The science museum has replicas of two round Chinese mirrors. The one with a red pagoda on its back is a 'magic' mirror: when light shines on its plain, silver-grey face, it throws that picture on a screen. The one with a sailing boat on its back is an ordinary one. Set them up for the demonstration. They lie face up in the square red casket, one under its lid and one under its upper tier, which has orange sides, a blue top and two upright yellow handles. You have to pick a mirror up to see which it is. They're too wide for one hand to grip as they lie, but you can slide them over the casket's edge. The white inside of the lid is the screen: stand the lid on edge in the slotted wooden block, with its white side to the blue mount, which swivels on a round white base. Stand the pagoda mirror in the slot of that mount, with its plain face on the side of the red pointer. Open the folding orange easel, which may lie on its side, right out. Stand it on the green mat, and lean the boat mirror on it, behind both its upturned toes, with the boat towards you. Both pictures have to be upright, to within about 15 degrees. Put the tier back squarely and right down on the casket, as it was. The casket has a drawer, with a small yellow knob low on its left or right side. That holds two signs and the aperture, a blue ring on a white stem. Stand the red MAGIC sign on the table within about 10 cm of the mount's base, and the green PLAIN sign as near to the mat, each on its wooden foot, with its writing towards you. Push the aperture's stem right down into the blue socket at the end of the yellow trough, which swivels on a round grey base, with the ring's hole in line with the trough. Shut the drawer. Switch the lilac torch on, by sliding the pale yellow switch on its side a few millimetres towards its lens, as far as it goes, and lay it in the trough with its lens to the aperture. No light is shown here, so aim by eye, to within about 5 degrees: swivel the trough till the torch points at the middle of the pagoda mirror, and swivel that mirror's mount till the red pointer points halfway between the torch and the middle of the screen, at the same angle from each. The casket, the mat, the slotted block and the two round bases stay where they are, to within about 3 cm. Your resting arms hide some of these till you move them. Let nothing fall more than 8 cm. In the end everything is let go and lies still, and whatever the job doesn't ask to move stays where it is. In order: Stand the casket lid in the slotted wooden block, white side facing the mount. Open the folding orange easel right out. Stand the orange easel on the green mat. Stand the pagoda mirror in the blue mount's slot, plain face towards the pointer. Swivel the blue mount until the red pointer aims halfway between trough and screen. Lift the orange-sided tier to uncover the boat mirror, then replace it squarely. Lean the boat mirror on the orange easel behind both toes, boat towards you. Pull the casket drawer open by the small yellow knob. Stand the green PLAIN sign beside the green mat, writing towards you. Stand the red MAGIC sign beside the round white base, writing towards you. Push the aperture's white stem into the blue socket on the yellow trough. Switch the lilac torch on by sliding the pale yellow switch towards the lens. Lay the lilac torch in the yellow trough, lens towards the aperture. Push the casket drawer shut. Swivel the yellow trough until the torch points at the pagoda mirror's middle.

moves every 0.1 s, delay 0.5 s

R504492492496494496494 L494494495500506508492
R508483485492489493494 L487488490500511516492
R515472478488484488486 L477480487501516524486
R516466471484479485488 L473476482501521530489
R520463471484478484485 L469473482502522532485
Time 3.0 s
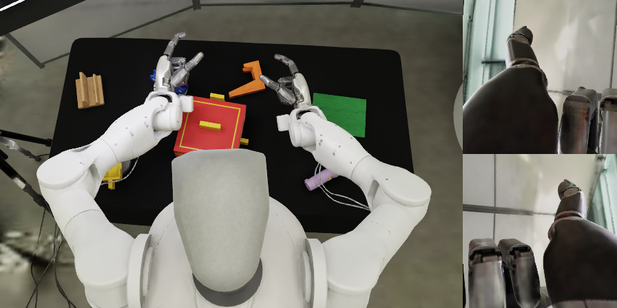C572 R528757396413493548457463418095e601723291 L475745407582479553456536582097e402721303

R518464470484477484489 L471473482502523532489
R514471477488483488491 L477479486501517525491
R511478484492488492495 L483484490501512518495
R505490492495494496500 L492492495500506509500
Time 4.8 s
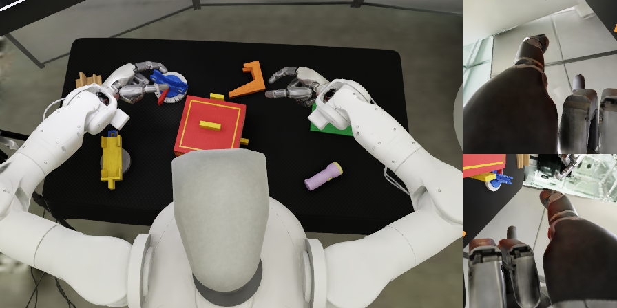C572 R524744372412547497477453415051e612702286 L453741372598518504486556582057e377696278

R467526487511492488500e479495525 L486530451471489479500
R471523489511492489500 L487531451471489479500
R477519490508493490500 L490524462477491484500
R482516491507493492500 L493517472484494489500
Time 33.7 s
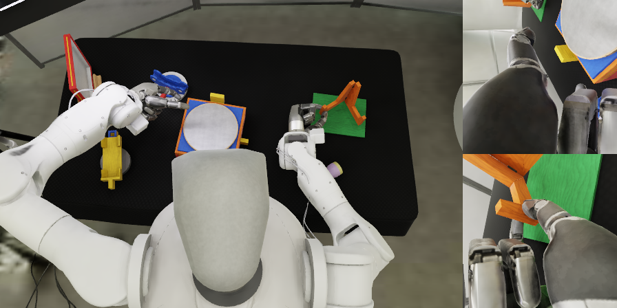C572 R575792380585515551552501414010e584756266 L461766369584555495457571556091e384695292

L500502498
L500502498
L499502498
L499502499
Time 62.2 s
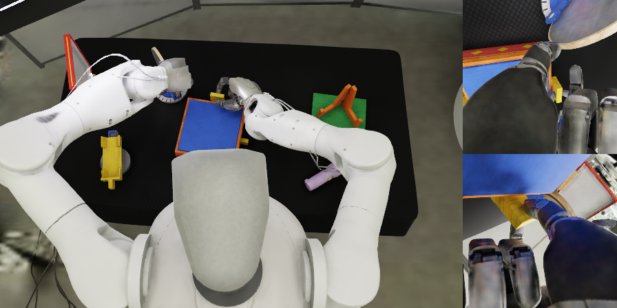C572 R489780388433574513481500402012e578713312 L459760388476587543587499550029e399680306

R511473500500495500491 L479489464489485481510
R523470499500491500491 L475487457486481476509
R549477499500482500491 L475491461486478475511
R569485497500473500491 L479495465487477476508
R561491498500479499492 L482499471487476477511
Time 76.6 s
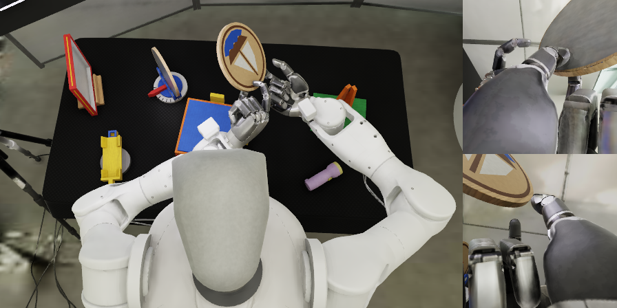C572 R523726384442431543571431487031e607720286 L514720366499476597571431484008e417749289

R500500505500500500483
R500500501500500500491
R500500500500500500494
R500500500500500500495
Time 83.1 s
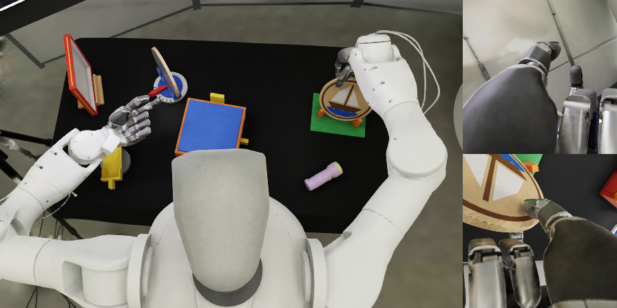C572 R582767391490594468471466410014e595692305 L448735362574442534554582522029e375706266

R487483511
R488484511
R480489499503500503500
R471494487506499506500
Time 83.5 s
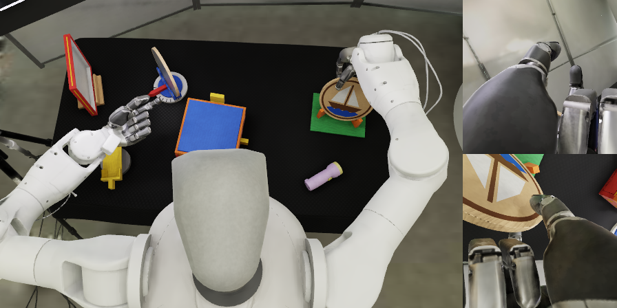C572 R583765392490594467471466411028e594691306 L448735362574442534554582522029e375706266

R463499477509500509500e530493474
R452502471511500511500e531497470
R453509468511500511500
R453515467511500512500
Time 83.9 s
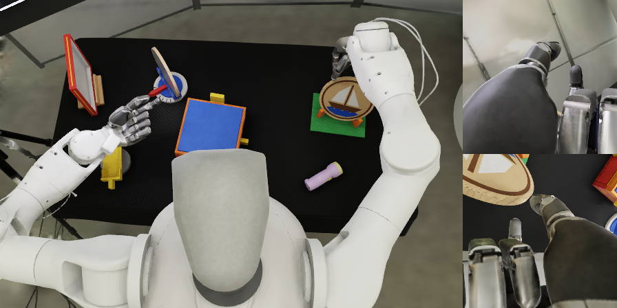C572 R575759394488594469472467410028e594690306 L448735362574442534554582522029e375706266

R455522466511501512500
R457526467511501511500
R459531468510500511500
R460534469509500510500
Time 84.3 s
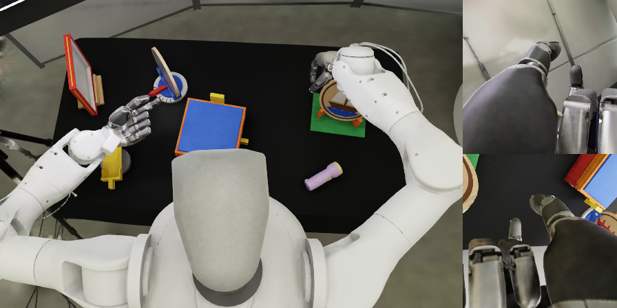C572 R556761383473595484477477405028e605690296 L448735362574442534554582522029e375706266

R460537469509500510500
R460539470509500510500
R469532477506499507500e488519512
R478523483504499505500e488513511
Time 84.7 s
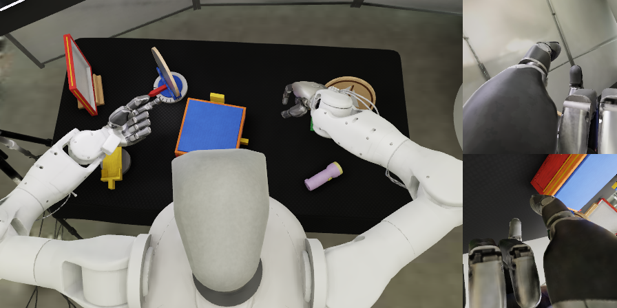C572 R537772368456590499480489403028e610697290 L448735362574442534554582522029e375706266

R489510493502500503500
R497503497
hold
hold
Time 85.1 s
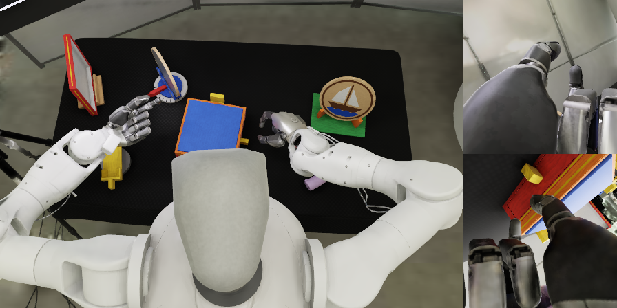C572 R521787356444583510481498402028e608706292 L448735362574442534554582522029e375706266

hold
R492509502
R485520504501500500500
R486518503
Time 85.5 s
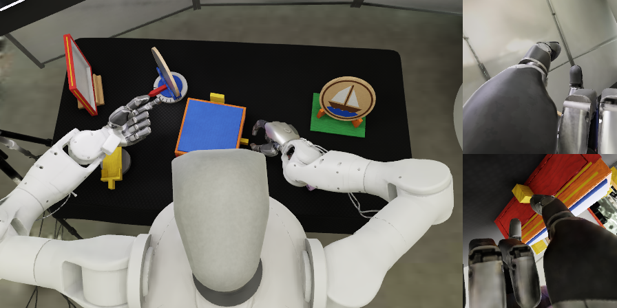C572 R518790355442581511481499402028e604710295 L448735362574442534554582522029e375706266

R490512501
R492505502500500500486
R493500503500500500486
R497499502500500500480
R500499500500500500485
R500499501500500500489
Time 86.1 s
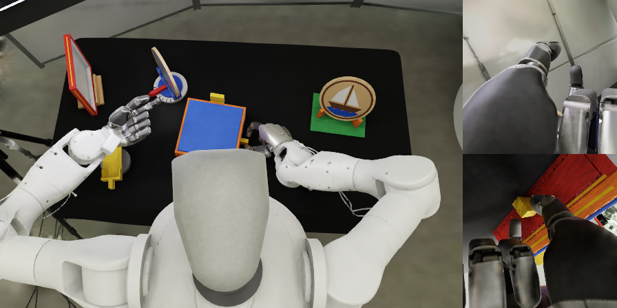C572 R513797356442581512481500402028e600713298 L448735362574442534554582522029e375706266

R500499501500500500489
R500499501500500500489
hold
hold
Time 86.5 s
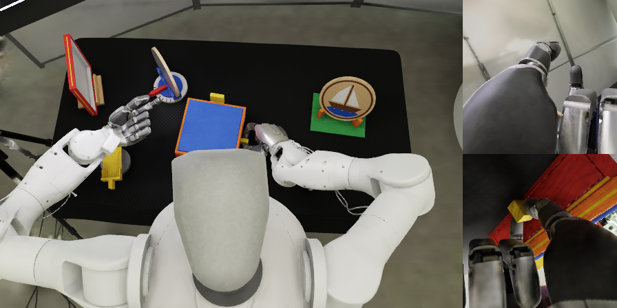C572 R511797356442581511481500402013e599714299 L448735362574442534554582522029e375706266

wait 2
R509500498
R518500496
R528500494
R535500492
R537500492
R537500492
R538500492
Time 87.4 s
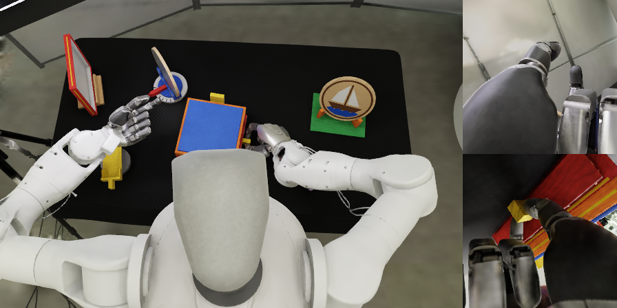C572 R515797355442581511481500402013e601713296 L448735362574442534554582522029e375706266

R538500491
R533500492
R528500493
R519500495
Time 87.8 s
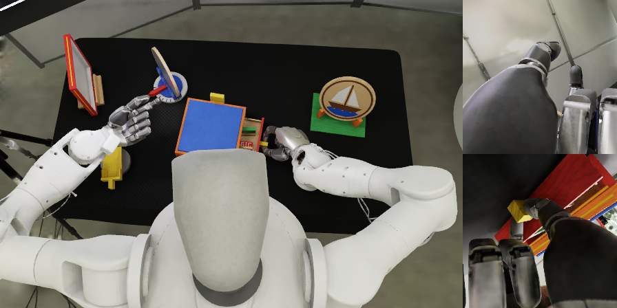C572 R531797353442581511481500402013e609710288 L448735362574442534554582522029e375706266

R512501497
R505501498
hold
hold
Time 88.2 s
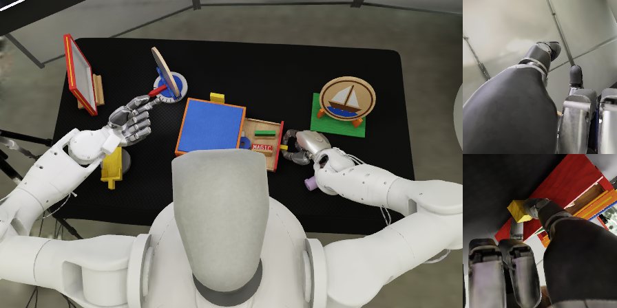C572 R545797350442581511481500402013e615707280 L448735362574442534554582522029e375706266

hold
R501500499500500500514 L512493498504506503508
R501500499500500500505 L525487496508511507508
R502501499500500500511 L534483496516517508515
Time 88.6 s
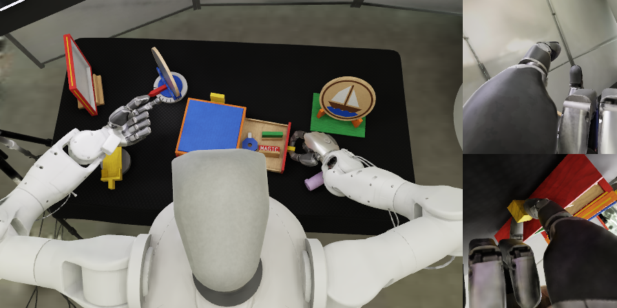C572 R548797349442581511481500402013e616706278 L448735362574442534554582522029e375707267

R502501499500500500507 L540482496522523509512
R503501498500500500513 L536488497525523507514
R503501498500500500510 L529493499527521504510
R508492497500500500505 L524498500528520503514e524510538
R512484496 L521502500529520503510e526504539
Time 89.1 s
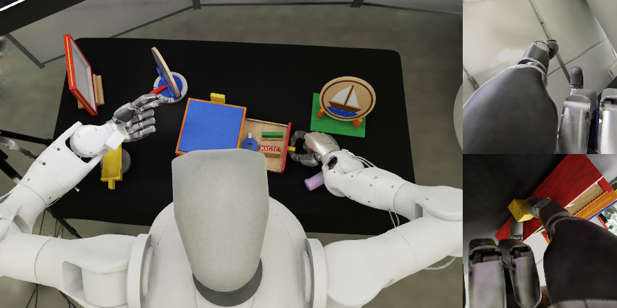C572 R549797349442581512481501402018e616706277 L457731361583446514550583525041e377710271

R514482497 L518504500529519504512
R513482497 L516507500529518504509
R499479506500498495500 L515509499529518505512
R485476514499496489500 L514511498529518506509
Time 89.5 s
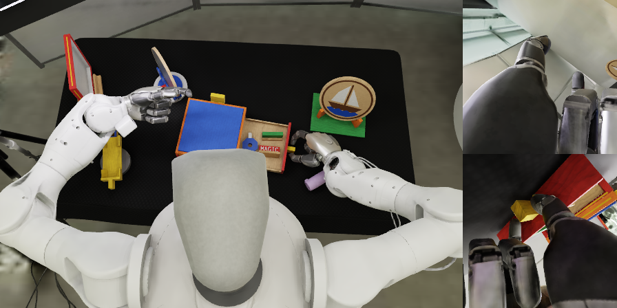C572 R551796348442581512481501402030e617705275 L470728361585460466552575541059e386718285

R467480525498492482500 L513512497530516509505
R454486533497489477500 L511514496534517512500e514473521
R459500525498490482500 L514516494534517515500e510478515
R471513515498493487500 L514516493531514516500
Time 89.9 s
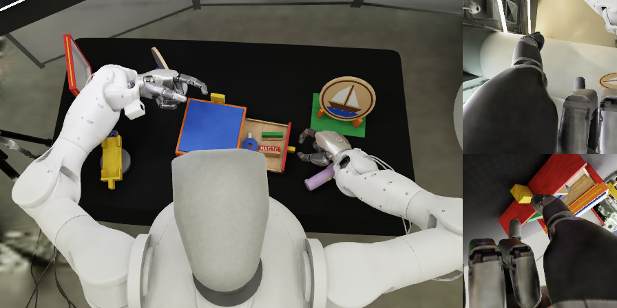C572 R554788348445583511482501402031e619701273 L477732361572491431560558555075e396718299

R486511505498497493500 L511512494522509512500
R496503500 L508508495516505509500
L504504498508502505500e498489501
Le499492501
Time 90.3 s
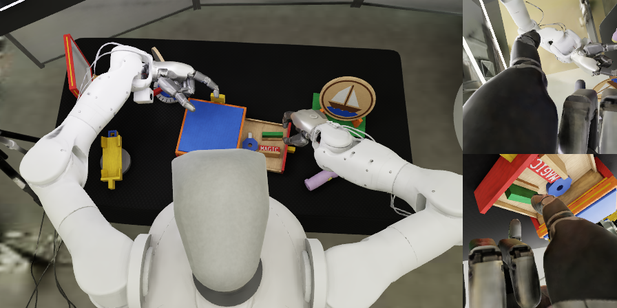C572 R539783360469595503495502400031e613699285 L482739360552536422565543563079e402710308

hold
hold
hold
R496513499500500501500
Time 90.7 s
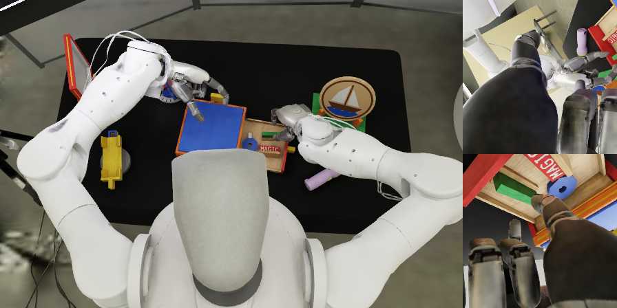C572 R535785361475597501498501400031e608699292 L486743358538561430565536567079e402706309

R493525499
R494522499
R495515500501499500500
R494508501501499500483
R493503501500500500483
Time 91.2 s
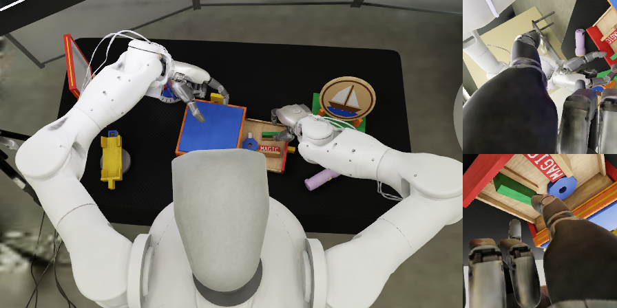C572 R535788361474597501498501400031e607700293 L486743358538561430565536567079e402704310

R496501502500500500479
R499500501500500500486
R500500500500500500493
R500500500500500500493
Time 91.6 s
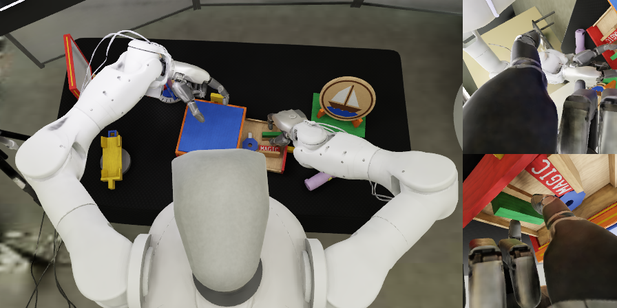C572 R532795361474597501499501400023e605703296 L486743358538561430565536567079e402704310

R500500500500500500493
hold
hold
hold
